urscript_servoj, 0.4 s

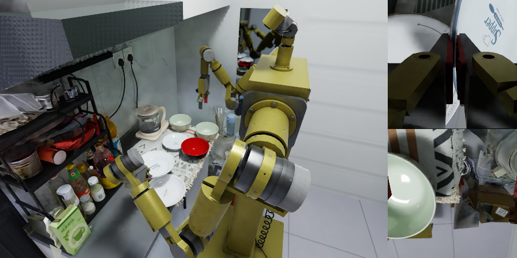R joints -57 85 -108 115 24 -143 -146, 416 -425 171, 0 1 -100, -2 -100 -1, 83. L joints -104 -85 108 -114 -44 97 -48, 452 196 103, 15 -65 -75, 18 -72 66, 2. Camera 9 740 830, 31 -76 -56, -93 -38 0
servoj([-0.9954, 1.4795, -1.8784, 2.0100, 0.4276, -2.4964, -2.5523]) # right
rq_move(0) # right
servoj([-1.8079, -1.4885, 1.8775, -1.9927, -0.7612, 1.6945, -0.8461]) # left
rq_move(248) # left

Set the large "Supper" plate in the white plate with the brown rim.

servoj([-1.7726, -1.3296, 1.7555, -1.9928, -1.0127, 1.8065, -0.5941]) # left
rq_move(255) # left
